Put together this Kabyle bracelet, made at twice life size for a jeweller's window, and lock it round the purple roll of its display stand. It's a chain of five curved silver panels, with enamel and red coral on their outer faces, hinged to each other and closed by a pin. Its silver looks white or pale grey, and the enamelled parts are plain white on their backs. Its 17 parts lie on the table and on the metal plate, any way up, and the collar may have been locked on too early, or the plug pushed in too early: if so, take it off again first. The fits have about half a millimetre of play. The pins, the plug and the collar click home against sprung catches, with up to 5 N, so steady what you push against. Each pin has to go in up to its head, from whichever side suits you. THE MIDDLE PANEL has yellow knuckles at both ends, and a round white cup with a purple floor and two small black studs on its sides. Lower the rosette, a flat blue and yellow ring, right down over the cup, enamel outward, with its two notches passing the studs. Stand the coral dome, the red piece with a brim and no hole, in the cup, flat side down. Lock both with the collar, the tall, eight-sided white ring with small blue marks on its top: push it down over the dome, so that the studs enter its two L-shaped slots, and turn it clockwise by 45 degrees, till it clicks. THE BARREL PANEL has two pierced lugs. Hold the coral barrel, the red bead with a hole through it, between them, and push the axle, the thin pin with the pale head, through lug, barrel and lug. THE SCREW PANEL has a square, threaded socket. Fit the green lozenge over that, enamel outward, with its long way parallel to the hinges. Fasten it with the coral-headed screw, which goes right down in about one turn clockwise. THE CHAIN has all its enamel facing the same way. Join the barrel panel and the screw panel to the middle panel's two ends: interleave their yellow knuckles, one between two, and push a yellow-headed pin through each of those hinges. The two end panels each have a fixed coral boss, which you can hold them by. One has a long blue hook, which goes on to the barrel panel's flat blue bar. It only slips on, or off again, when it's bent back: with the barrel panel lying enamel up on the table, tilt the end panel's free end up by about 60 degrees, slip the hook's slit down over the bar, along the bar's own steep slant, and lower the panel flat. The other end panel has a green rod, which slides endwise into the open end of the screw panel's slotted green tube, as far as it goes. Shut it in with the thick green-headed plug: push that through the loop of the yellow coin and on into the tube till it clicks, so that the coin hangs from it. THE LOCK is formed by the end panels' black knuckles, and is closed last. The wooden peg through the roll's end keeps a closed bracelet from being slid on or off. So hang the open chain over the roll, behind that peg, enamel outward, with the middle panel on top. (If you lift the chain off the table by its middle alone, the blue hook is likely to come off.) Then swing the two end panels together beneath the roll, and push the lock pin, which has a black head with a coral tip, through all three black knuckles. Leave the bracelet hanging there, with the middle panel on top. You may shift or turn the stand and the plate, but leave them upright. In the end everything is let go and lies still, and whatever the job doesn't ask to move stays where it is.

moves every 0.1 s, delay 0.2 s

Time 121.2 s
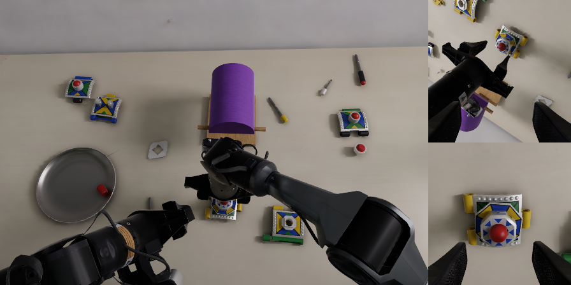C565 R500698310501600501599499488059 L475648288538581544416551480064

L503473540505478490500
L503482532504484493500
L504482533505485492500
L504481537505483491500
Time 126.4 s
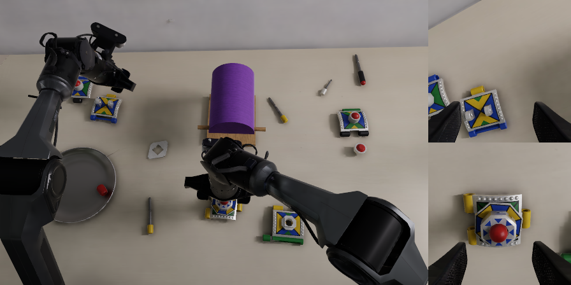C565 R500698310501600501599499488059 L431684381505592540590513458064

L480516496493487495500
L486511497495491496500
L488508497496492496500
L489506498497493497500
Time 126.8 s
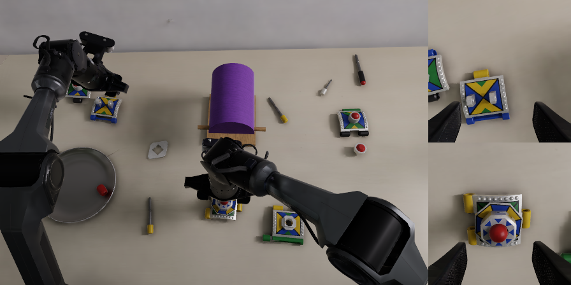C565 R500698310501600501599499488059 L425690380504595532595507468064

L489506498498493497500
L490506498498493497500
L491505498498494497500
L492506497498495498500
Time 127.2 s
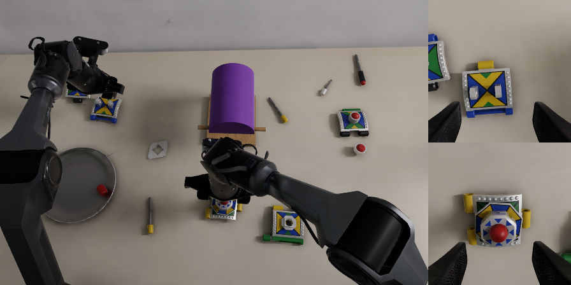C565 R500698310501600501599499488059 L422692379505596529597503474064

L492505498498495498500
L492505498498495498500
L494504498498496498500
L496501500499497499500
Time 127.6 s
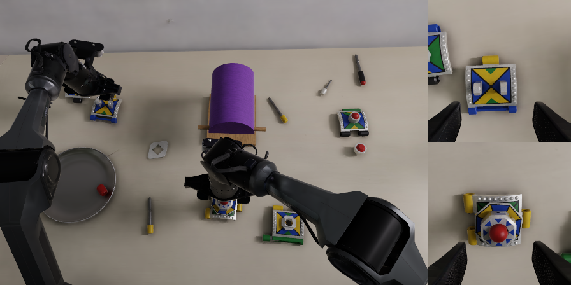C565 R500698310501600501599499488059 L420695378505596526598501478064

L497498501
L498497501
L498497501
L498497501
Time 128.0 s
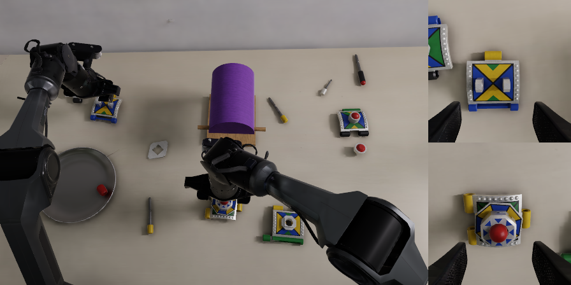C565 R500698310501600501599499488059 L420696377505597525598500480064

L498497501
L499497501
L499498501
L500498501
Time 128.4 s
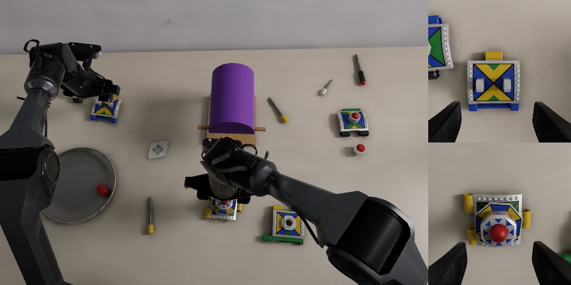C565 R500698310501600501599499488059 L420696377505597525598500481064

L500498501
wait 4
L500513505
L499526510501499500500
L499534513
L499538513
L500531509
L500523507
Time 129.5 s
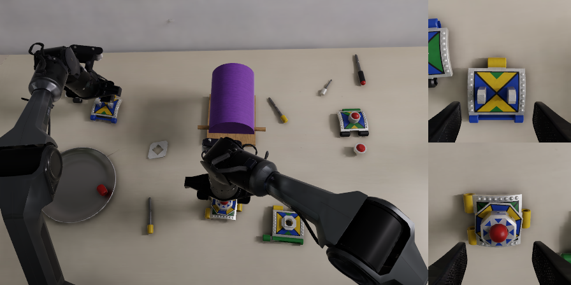C565 R500698310501600501599499488059 L419703380505597526598500482064

L500513506
L500507504
L500504503
L500503502
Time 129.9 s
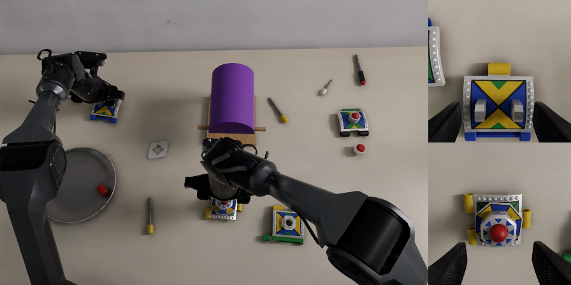C565 R500698310501600501599499488059 L419708381505597525598500482064

L501503502501500500460
L501504502501500500460
L500504501501500500460
L500504500500500500460
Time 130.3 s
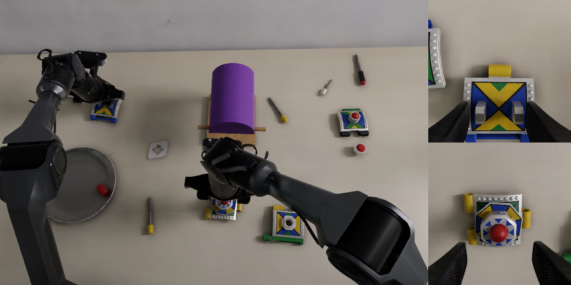C565 R500698310501600501599499488059 L419708382505596526598500482042

L500504500500500500460
L500503499500500500460
L500492498
L500481498
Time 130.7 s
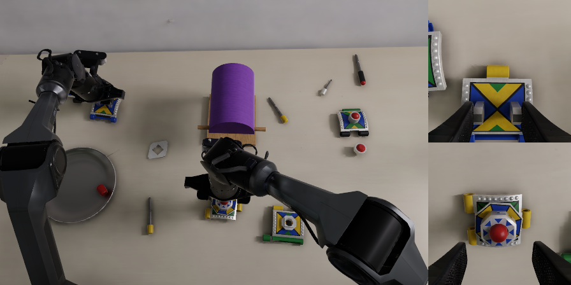C565 R500698310501600501599499488059 L419708382505596527598500483042

L500471498
L500461497
L500464499
L500471500
L499479501
L499484500
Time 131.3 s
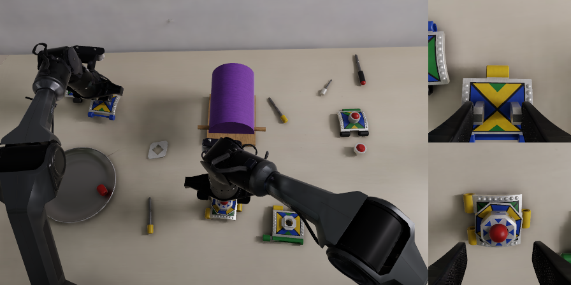C565 R500698310501600501599499488059 L419702382506597526598499482042

L499484500
L499487501
L499490501
L499495500
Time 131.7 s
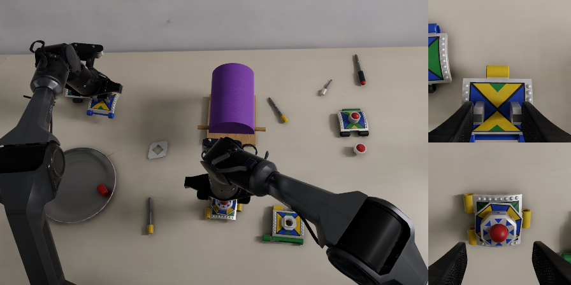C565 R500698310501600501599499488059 L419700382506596526598499483042

hold
hold
hold
hold
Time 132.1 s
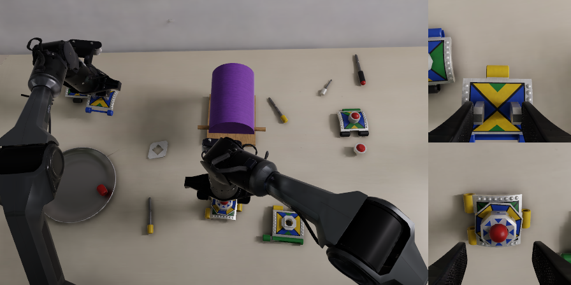C565 R500698310501600501599499488059 L419698382505596527599499483042

R509495503501498501540 L514501494499506500490
R517490507502496502540 L528501488499512500490
R522488508502495503525 L535501485499515500490
R526488509502495503506 L541502483499518500490
R527488509502495503500 L544502482500518499490
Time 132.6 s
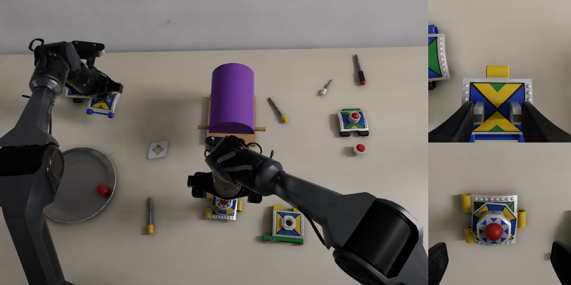C565 R503695311499600502600501491098 L424698379506597525597500475042

R525489508502495503500 L541502482500517499490
R526489508503494503500 L540502479501517499490
R527489507503494503500 L540502477501518499490
R526490506503494503500 L538503477501517499490
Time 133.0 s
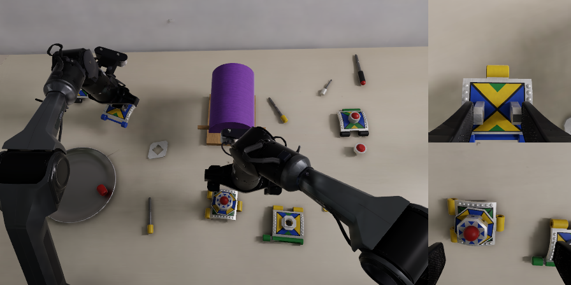C565 R512690314496600504600504496099 L436697372510597522590500457042

R527491505504494503500 L537503476500517498490
R528491504504494503500 L537504473500517498490
R527491503504495502500 L535504473500517498490
R527492502504494502500 L534504470500517499490
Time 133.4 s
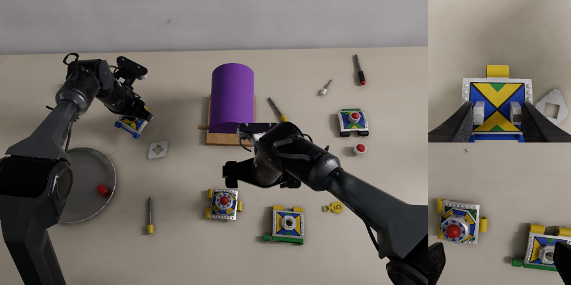C565 R520686315492599507600507502099 L446697363515597519581499441042

R528492501505494502500 L534505468501517499490
R528493500505494502500 L531505469501517499490
R528493499506494501500 L530506467500517498490
R528494498506494501500 L529506465500517498490
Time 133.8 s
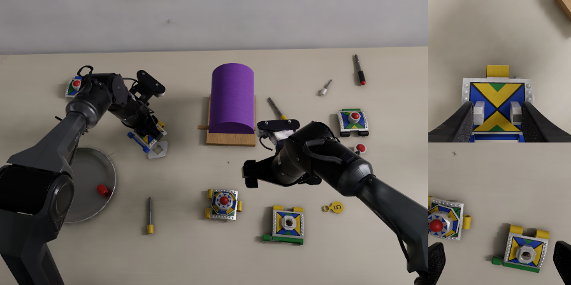C565 R529682315490599511599509508099 L456698353518597516568499427042

R527495498506494501500 L527506465500516498490
R528495497506494501500 L525506463500517499490
R528495496506493501500 L524507461500517499490
R528496495506494500500 L522507461501516499490
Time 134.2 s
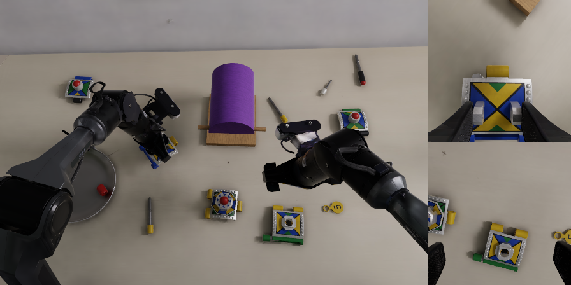C565 R538680314488598517598510515099 L463699342522597512553499415042

R527497494507494500500 L520508460500516499490
R527498492507494499500 L518508459500517499490
R525499492507493499500 L516508459500517499490
R524500492507494499500 L514509459500516499490
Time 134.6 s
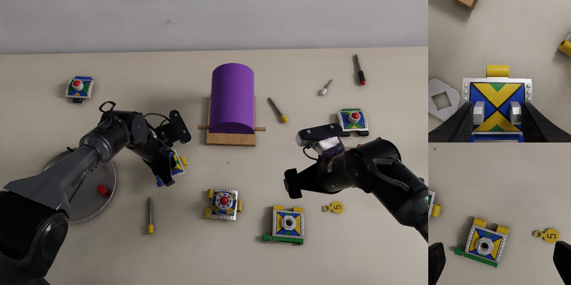C565 R547678311487597522597509522099 L468700329523597508536499407042

R521501492507494499500 L512510462500514499490
R518502493506495498500 L510510466500512499490
R515502494505496498500 L509509472500510499490
R511502497504497499500 L507507480500507499490
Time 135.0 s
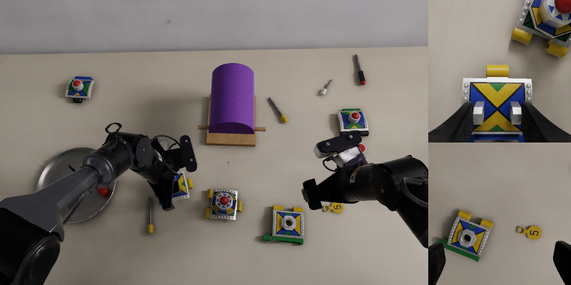C565 R554677308486595528596506529099 L471702316525597504520499402042

R511502497504497499500 L507509487500504499490
R511502496504497499500 L508510492
R511502495504498499500 L509511494
R510502496504498499500 L508511495
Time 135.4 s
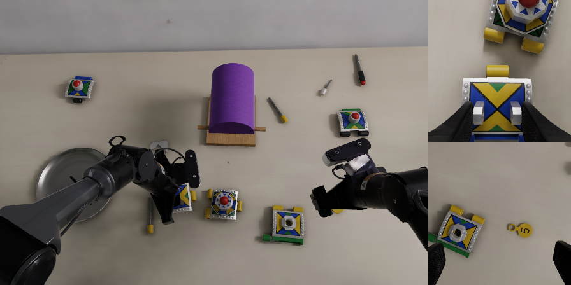C565 R558677306487594531595503532099 L473703312526597504514500401042

R509503497503498499500 L507513494
R508503497503498499500 L506515494
R508503497503498499500 L506516493497501500490
R506502498503498499500 L505514494497500500490
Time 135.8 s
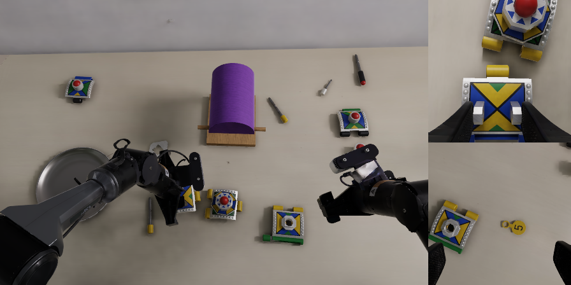C565 R561677305487593533594501534099 L475704312526596505513502401042

R504502499 L503512494
R502502500 L501510495
R501503501 L500510495
R501503501 L500510495
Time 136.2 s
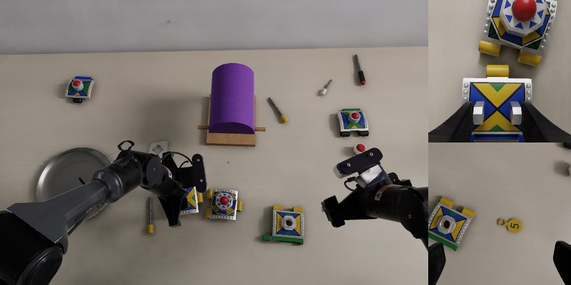C565 R562677304487593535593499536099 L477705312527596505513501401042

R501502501 L500509494
R501502501 L500507495
L501504497
L501502499
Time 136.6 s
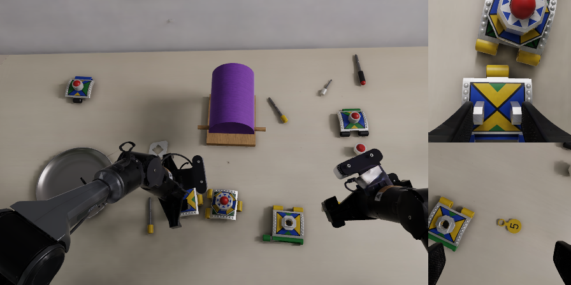C565 R562677304487593535593499536099 L476707311527596503513500401042

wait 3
L503501500
L505502500
L507501500
L507500501
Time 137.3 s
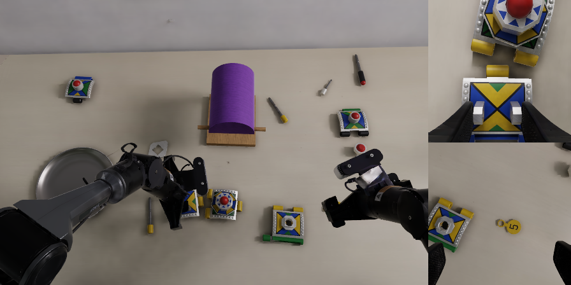C565 R562677304487593535593499536099 L477708310526596502513499401042

L505499500
L504499499
L502500499
L501500498
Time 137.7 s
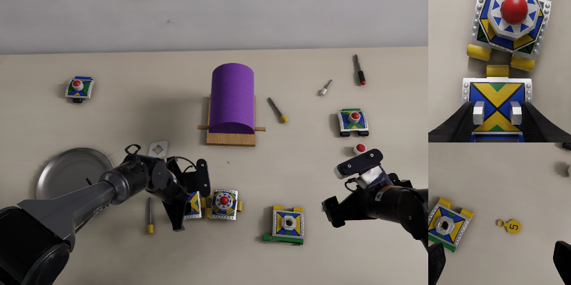C565 R562677304487593535593499536099 L478708309526596503512499401042

L501499500500504500490
L502500501500509501490
L502500502500512501490
L503499505500514500490
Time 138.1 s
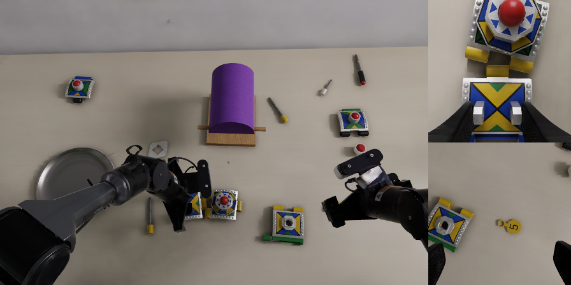C565 R562677304487593535593499536099 L479708309527596502510500400042

L503499505500515500490
L502499505500515500490
L503499505500510500490
L505499505500506500490
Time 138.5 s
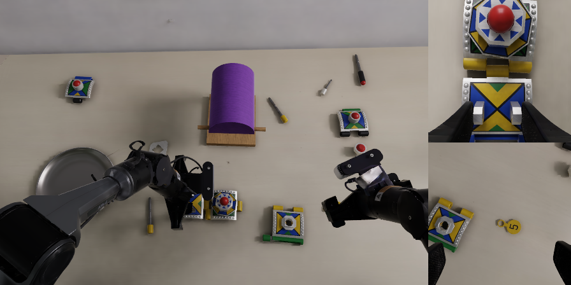C565 R562677304487593535593499536099 L480708310527596498494500400042

L507499504
L508499504
L507499503
L505499502
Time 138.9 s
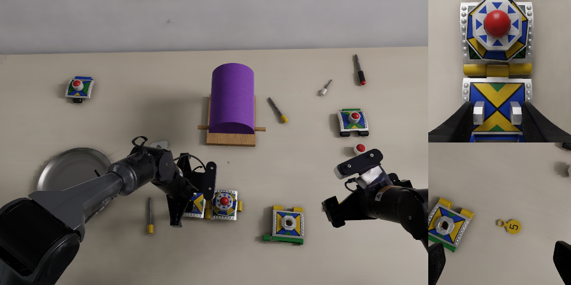C565 R562677304487593535593499536099 L482708311527596497489500401042

L503499502
L502499501
L502499502
L501499502
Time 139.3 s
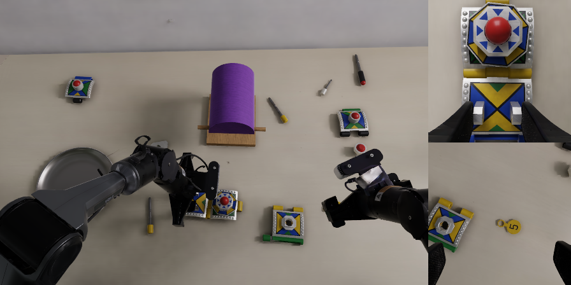C565 R562677304487593535593499536099 L483708311527596497489500401042

hold
hold
hold
L500500500500500500522
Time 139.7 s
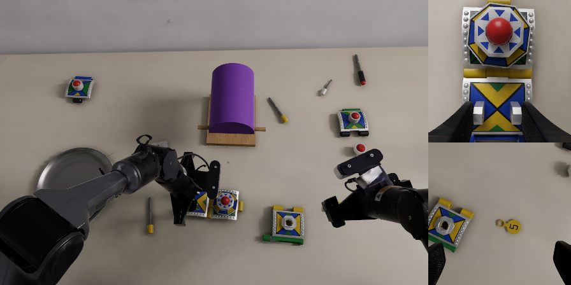C565 R562677304487593535593499536099 L483708311527596497489500401042

L500500500500500500522
L500500500500500500520
hold
hold
hold
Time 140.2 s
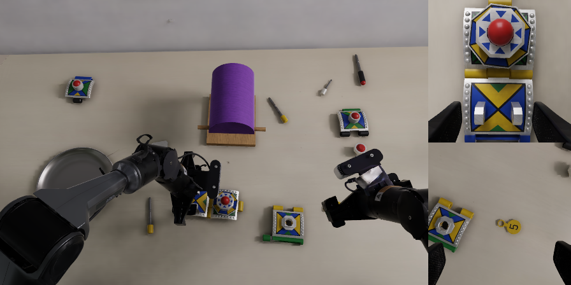C565 R562677304487593535593499536099 L483708312527596497489500401063

hold
L496487500
L492474500
L489462500
L488456502
L491468502
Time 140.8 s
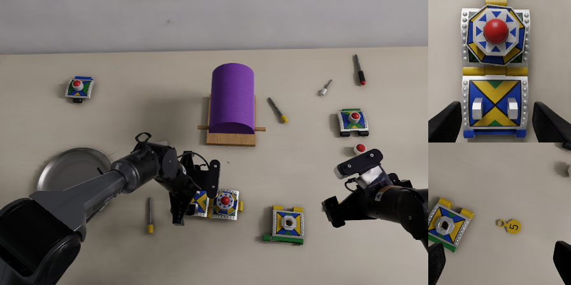C565 R562677304487593535593499536099 L482703311526596496488499401063

L495482500
L497492500
L498495500
L499495501
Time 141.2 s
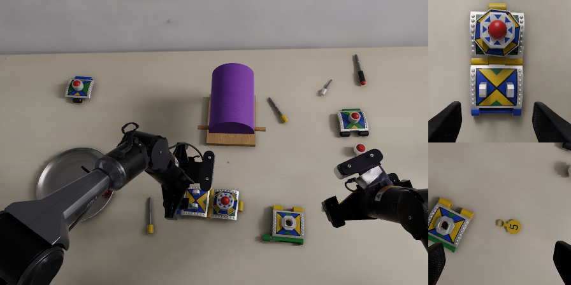C565 R562677304487593535593499536099 L480696311526596496488499401063

L499495501
L499496501
L500497501
hold
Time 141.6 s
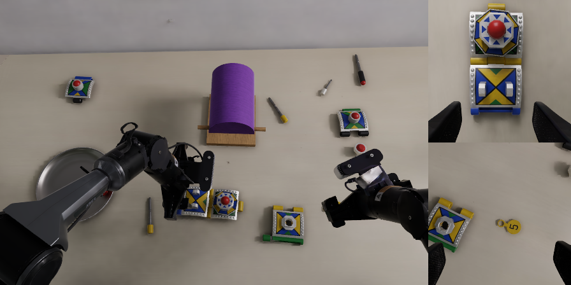C565 R562677304487593535593499536099 L480695311526596496488499401063

hold
hold
hold
L496502496499492502471
L493503491498485504471
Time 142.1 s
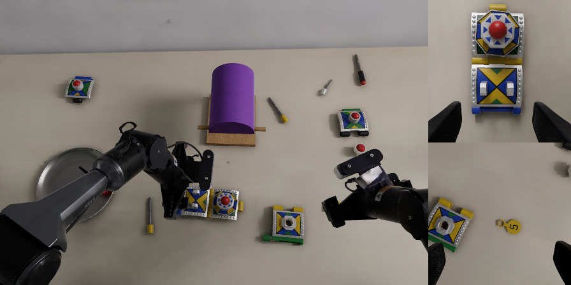C565 R562677304487593535593499536099 L480695312527596496488500401063

L490505488497479505483
L489508485496477506500
L489509486496477506500
L489508487497477505500
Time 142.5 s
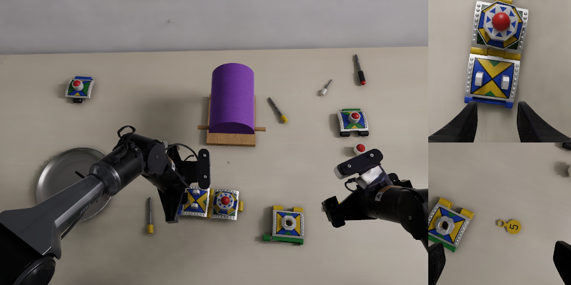C565 R562677304487593535593499536099 L477695309522597498508497400035

L488508487498477505500
L489508487499476504500
L489508487499476504500
L489508488500476504500
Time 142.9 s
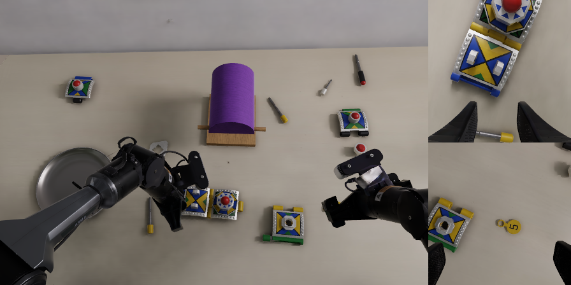C565 R562677304487593535593499536099 L474696305516599501534495406035

L489507488500476504500
L488507489501476503500
L488507489501477502500
L488508489501477502500
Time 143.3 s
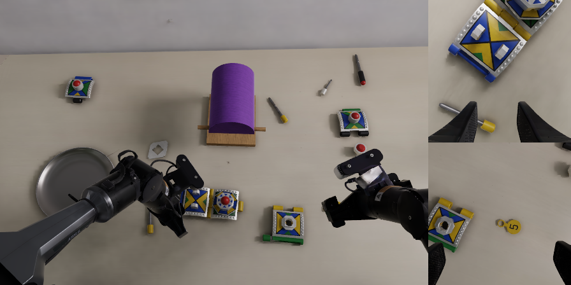C565 R562677304487593535593499536099 L470697301511599504559497419035

L489507489501477502500
L489507490502476502500
L489507490503476501500
L489507490503476501500
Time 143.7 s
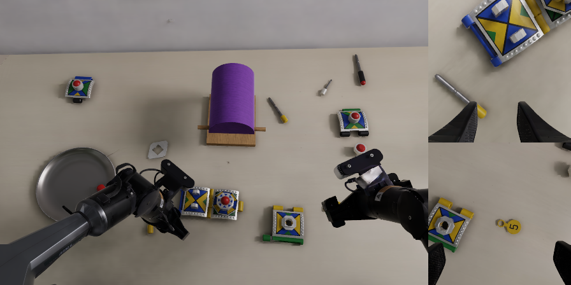C565 R562677304487593535593499536099 L467698298507599508578500438035

L488507490503477500500
L488507490503477500500
L489507491504477499500
L489507491504477499500
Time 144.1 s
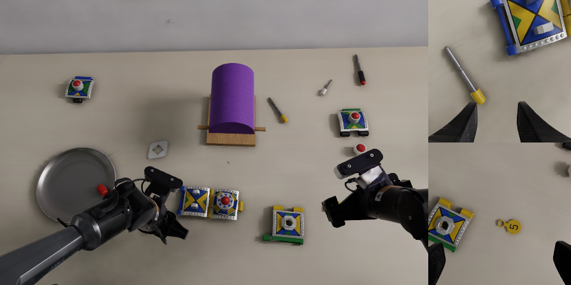C565 R562677304487593535593499536099 L463699295503599513592503462035

L493506494503485499500
L493506495503487498500
L494505495503488498500
L493506494503487498500
